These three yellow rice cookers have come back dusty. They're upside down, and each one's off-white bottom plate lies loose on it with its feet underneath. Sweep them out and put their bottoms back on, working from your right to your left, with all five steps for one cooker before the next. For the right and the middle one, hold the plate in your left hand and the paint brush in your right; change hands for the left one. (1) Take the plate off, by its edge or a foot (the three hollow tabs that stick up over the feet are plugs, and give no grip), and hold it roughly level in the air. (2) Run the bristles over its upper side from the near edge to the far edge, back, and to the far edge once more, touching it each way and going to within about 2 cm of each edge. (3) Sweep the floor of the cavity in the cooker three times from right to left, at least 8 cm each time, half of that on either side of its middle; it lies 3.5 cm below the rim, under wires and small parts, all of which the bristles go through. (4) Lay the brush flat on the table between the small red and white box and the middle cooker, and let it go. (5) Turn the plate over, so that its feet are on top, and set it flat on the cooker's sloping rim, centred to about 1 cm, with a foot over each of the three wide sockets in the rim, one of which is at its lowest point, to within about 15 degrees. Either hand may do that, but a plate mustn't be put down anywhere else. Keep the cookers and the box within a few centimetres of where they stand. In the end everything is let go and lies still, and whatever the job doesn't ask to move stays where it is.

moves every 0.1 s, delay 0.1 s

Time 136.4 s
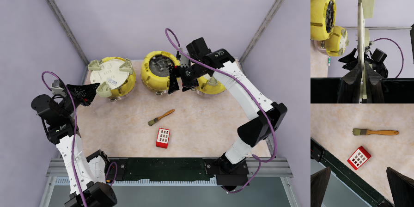C561 R523650354442578521577545546087 L443625344548501588499400502004

R502461498520475510500 L543515509500516502497
R501464497518478510500 L536513510502513503497
R501466497518479510500 L535514511503512503497
R501468497518479510500 L536513511503512503497
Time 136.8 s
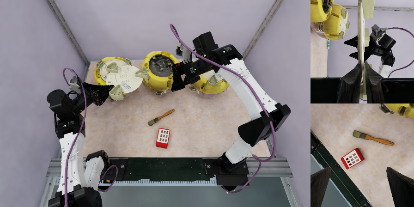C561 R524645355434572519563541565087 L457630345564503577499400505004

R501468497517480510500 L537511510504512503497
R500466497519479511500 L538508508505513503497
R500467496519479511500 L534507508506511503497
R499470496517481510500 L530506507506509503497
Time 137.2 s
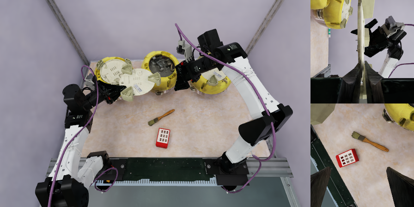C561 R526641355428567516550536579087 L469635347575506566501400508004

R499470495517481511500 L526505505506508502497
R499470495517481511500 L522503504506506502497
R499472495517482511500 L519502504506505502497
R498474495514486510500 L513500503505504502497
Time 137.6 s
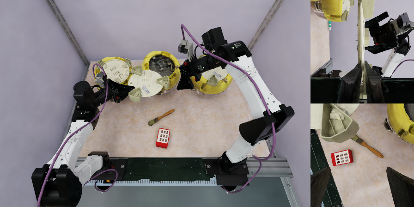C561 R527638355422562512537529589087 L477637348580506559502400507004

R498473495516484511500 L508498503505502502497
R498472494518482512500 L504496503505501501497
R499473494516484511500 L503495502505501501497
R497473494517484512500 L503495502505501501497
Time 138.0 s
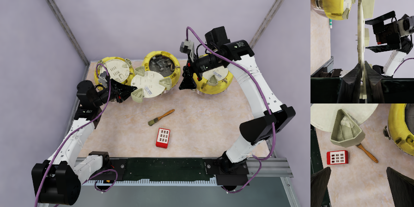C561 R527636355418557509525521595087 L478639349581507558503400507004

R495472493518483513500 L503495501505501501497
R492475493517484513500 L503495501505501501497
R490478493516486512500 L502495500504500501497
R490481492513488510500 L501495501
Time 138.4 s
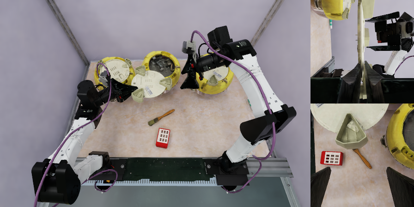C561 R527634355414551505512511599087 L479638349582506557504400505004

R492482493510491509500 L500496501
R493479493509493508500 L500496501
R494480494507495508500 L500496500
R495480493507495507500 L500497500
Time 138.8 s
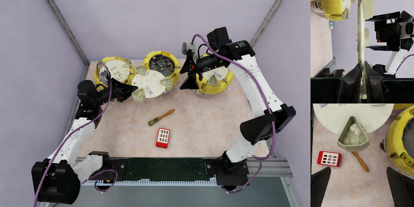C561 R526635355413549503507507599087 L479638349582505557504400503004

R496481494506496507500
R497482493506496506500
R498484494505498505500
R498489495503499503500
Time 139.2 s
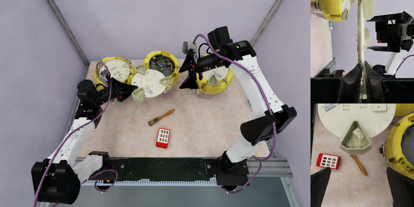C561 R525632354410545502504504600087 L479638349582505557504400502004

R499496498
R500502501
R500506503497501499500
R500506502497501499500
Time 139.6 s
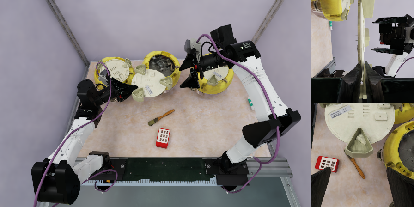C561 R525628353409542503503499600087 L479638349582505557504400502004

R500506502
R500506502
R500505502
R500504502
R500504502
R500504502
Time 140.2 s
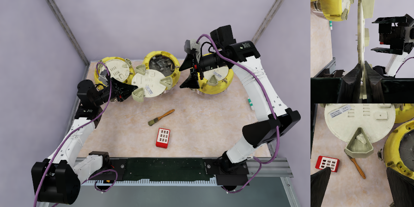C561 R525629353409542503503500600087 L479638349582505557504400502004

R500502501
hold
hold
hold
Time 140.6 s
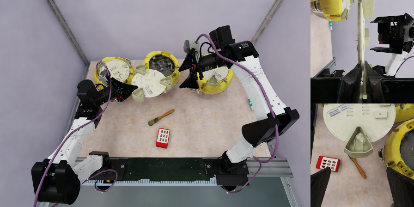C561 R525630354409542502503502600087 L479637349582505557504400502004

R492502500
R484504499501500499500
R479505500501501498500
R477504500503501498500
R484501503504502499500
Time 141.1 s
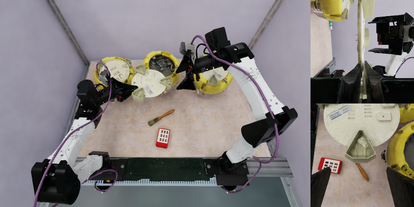C561 R520631353410543500502504600087 L479637349582505557504400503004

R488502506504503499500
R491501506504503499500
R490499505504502500500
R492498503504502500500
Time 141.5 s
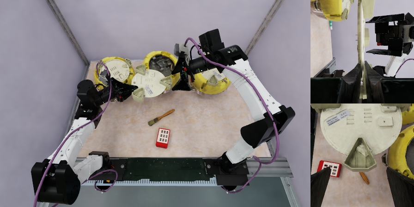C561 R517633353410544501503504600087 L479638349582505557504400503004

R493499503504502500500
R493500503504502499500
R491499502504501499500
R491498502504501500500
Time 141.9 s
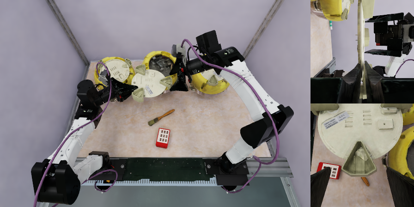C561 R514634353410544501504505600087 L479638349582505557504400503004

R494498503504501500500
R497499504504501500500
R498498503504501500500
R498498503504501500500
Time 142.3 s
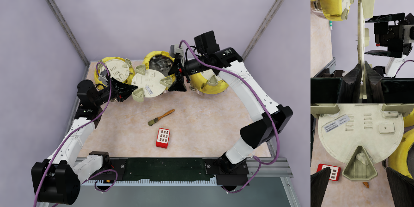C561 R513634353410543501503504600087 L479638349582505557504400503004

R499498502503501499500
R499497502503501499500
R499497502503501500460
R499497501503501500460
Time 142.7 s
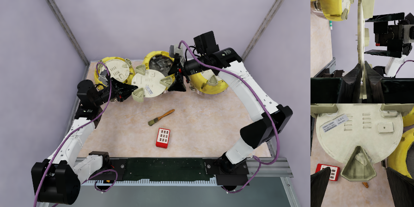C561 R513635354410544502504503600082 L479638349582505557504400503004

R500496501502500500460
R500497500502500500460
R500497500502500500460
R500497500502500500460
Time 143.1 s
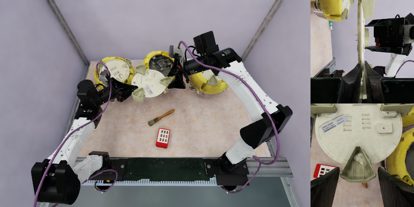C561 R513635354410544503504503600059 L479638349582505557504400503004

R500497500
R500497500
R500497500
R500497500
R500497500
R500497500
R500497500
R500498501
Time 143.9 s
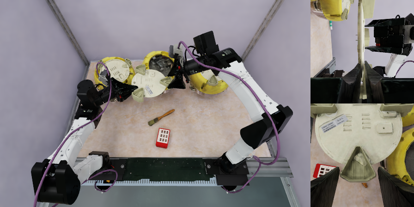C561 R513635354410544503504502600059 L479637349582505557504400503004

R500498501
R500498501
R500498501
R500498501
R500498501
R500498501
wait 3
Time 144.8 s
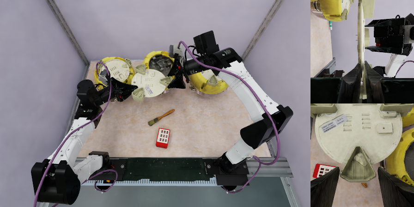C561 R512634354410544503504501600059 L479637349582504557504400502004

hold
L500501500499500500527
L500501500499500500527
L500501500499500500523
hold
R499501498
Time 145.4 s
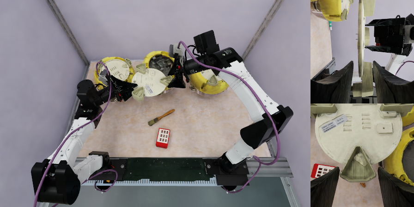C561 R513634355411545505505500600059 L479637349582504558504400502030

R499501498
R499501498
R500500498 L492501494
R500501498 L484500489
